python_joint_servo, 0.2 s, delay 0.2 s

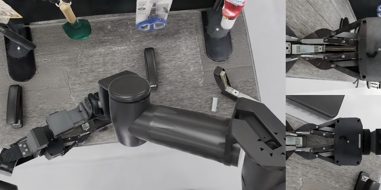R joints -57 -3 93 -64 -12 32 49, 403 111 56, -11 34 -94, 94 33 0, 20. L joints -11 31 -37 -57 15 -23 -46, 395 135 19, 30 -85 -43, -94 -33 -1, 29. Camera 291 -15 942, 19 -2 -98, -13 -99 0
right.servo_j([-1.004, -0.050, 1.620, -1.115, -0.201, 0.558, 0.859])
right.gripper.move(0.020)
left.servo_j([-0.186, 0.534, -0.646, -0.997, 0.262, -0.400, -0.803])
left.gripper.move(0.029)

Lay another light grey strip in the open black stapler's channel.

right.servo_j([-1.044, -0.095, 1.603, -1.247, -0.220, 0.650, 0.878])
left.gripper.move(0.000)
